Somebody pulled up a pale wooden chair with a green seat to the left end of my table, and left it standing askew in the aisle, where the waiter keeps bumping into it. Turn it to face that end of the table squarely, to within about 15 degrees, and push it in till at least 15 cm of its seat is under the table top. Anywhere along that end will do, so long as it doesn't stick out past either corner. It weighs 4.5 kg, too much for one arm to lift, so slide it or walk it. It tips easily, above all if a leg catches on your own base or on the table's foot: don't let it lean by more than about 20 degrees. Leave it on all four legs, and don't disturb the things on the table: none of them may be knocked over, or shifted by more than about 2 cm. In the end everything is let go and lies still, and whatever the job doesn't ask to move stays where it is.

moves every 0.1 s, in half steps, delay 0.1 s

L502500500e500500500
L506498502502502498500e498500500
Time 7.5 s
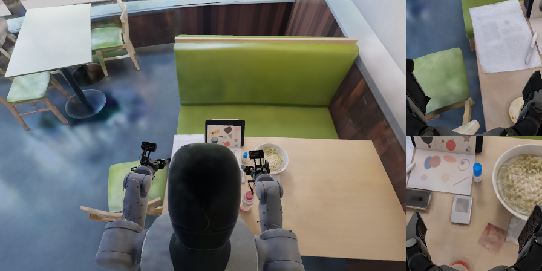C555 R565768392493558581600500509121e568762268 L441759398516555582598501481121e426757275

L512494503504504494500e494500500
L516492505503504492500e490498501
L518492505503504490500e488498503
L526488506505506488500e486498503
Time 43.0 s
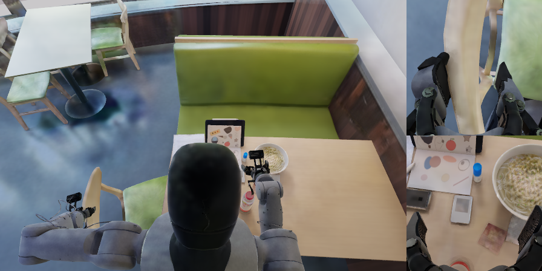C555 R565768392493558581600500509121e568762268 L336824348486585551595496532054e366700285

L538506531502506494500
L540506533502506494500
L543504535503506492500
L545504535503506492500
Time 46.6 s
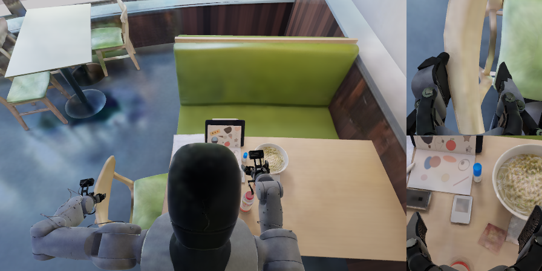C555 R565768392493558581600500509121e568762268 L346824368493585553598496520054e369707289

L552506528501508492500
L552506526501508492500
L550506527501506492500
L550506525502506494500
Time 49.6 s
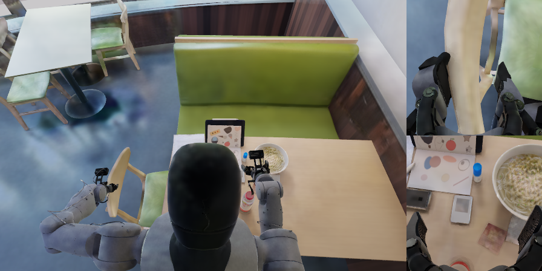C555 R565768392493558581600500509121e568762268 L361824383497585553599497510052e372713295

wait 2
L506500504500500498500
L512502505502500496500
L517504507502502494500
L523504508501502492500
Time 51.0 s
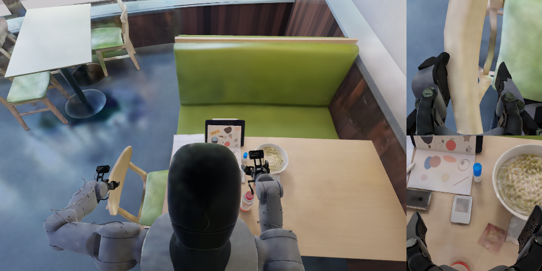C555 R565768392493558581600500509121e568762268 L363824388499585553600496509054e373715298

L538502521502508494500
L538502521502506494500
L540502521502506494500
L540502521502508494500
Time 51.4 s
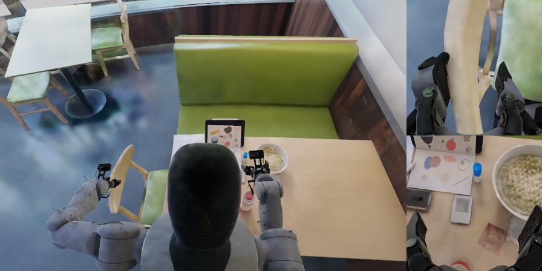C555 R565768392493558581600500509121e568762268 L364824391500585553600495507054e374716299

L535504516502508494500
L535504514502506494500
L535504516502506494500
L535504514502506494500
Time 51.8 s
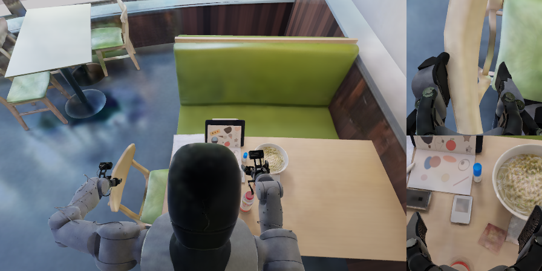C555 R565768392493558581600500509121e568762268 L365824393502585553600495505054e375717301

L537504515502506494500
L539504515500506496500
L537504513500506494500
L537504509502506494500
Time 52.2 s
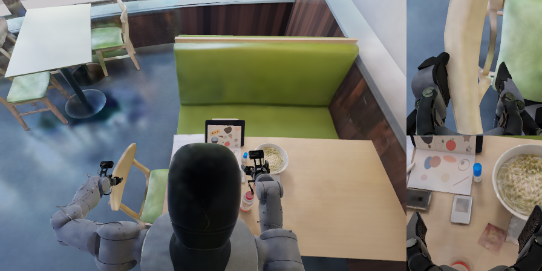C555 R565768392493558581600500509121e568762268 L366824395502585553600496504054e376718302

L532504506502504494500
L530504506502504494500
L532504506502504494500
L532504504502504494500
L530504504502504494500
L530504504502504494500
L532504504500504496500
L518502505500504496519
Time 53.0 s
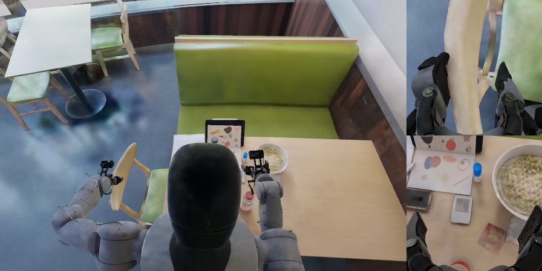C555 R565768392493558581600500509121e568762268 L366824395502585553600495503054e376718302

L506500504502506494519
L500490496502502496540
L491478487500498500540
L494462474500500500537
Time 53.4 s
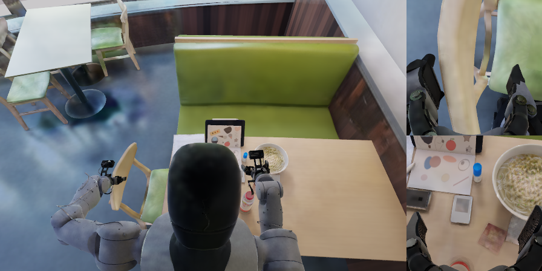C555 R565768392493558581600500509121e568762268 L368823395506584553600492501092e375717302

L494452466500500500518
L495438458500500502507
L499428454
L509424451
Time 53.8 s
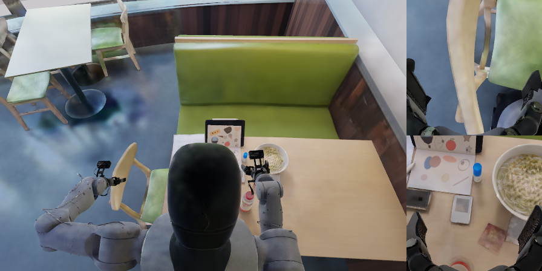C555 R565768392493558581600500509121e568762268 L368812388505584553600493502119e369706295

L515426451
L523428452
L525428454
L523442460
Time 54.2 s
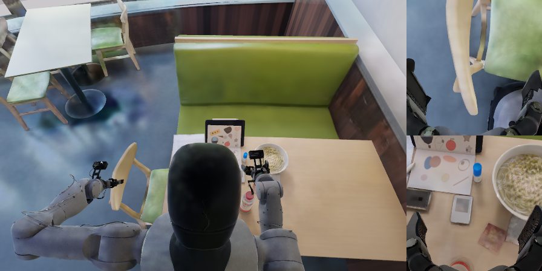C555 R565768392493558581600500509121e568762268 L371797379505584554600493502119e365690287

L520454469
L511476481
L502492494
hold
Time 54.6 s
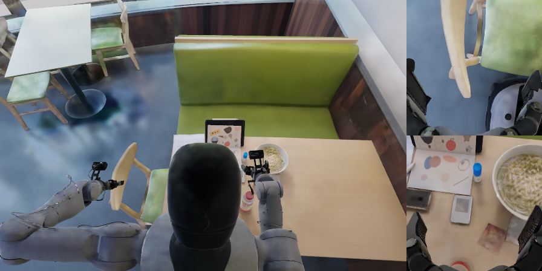C555 R565768392493558581600500509121e568762268 L375789374506584554600493501119e365680284

hold
hold
hold
hold
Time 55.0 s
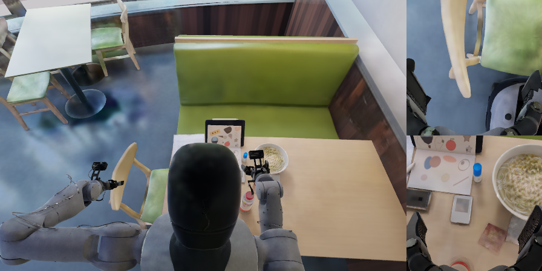C555 R565768392493558581600500509121e568762268 L375789374506584553600493501119e365680284

hold
hold
hold
hold
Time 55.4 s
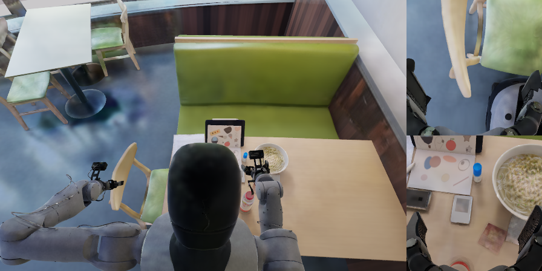C555 R565768392493558581600500509121e568762268 L375789374505584553600493501119e365680284

hold
hold
hold
hold
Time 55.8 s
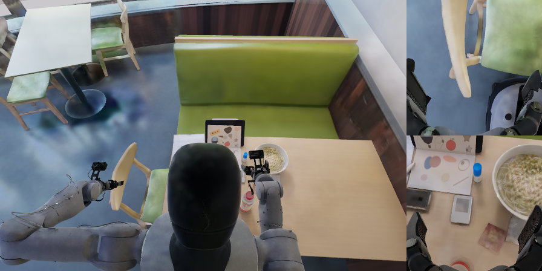C555 R565768392493558581600500509121e568762268 L375789374505584553600493501119e365680284

done
